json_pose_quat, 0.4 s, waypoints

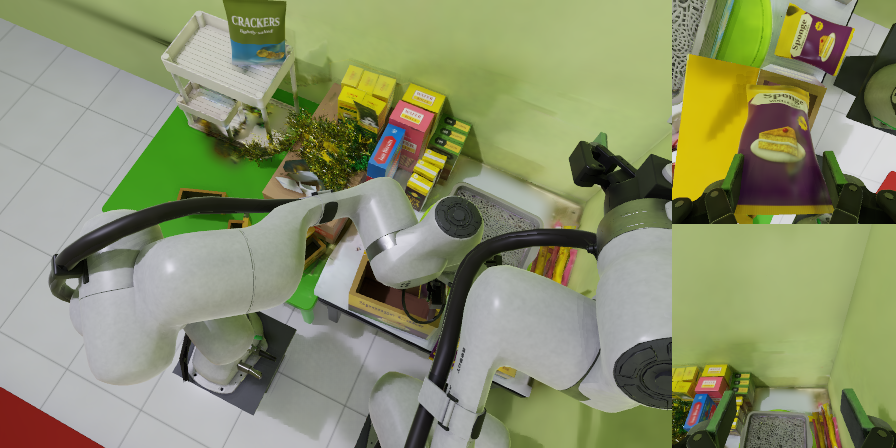R 370 -290 741, 91 0 -42, 0 -100 0, 91. L 255 -150 298, 3 -7 -100, -92 -38 0, 72. Camera -68 -78 1239, 35 17 -92, 43 -90 0
{"right": {"position": [0.370, -0.290, 0.741], "rotation": [0.000, 0.843, -0.003, 0.538], "gripper": 0.091}, "left": {"position": [0.255, -0.150, 0.298], "rotation": [0.022, 0.831, -0.555, 0.035], "gripper": 0.072}}

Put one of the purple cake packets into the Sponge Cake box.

{"right": {"position": [0.370, -0.290, 0.742]}, "left": {"position": [0.251, -0.120, 0.298], "rotation": [0.038, 0.765, -0.642, 0.041], "gripper": 0.071}}
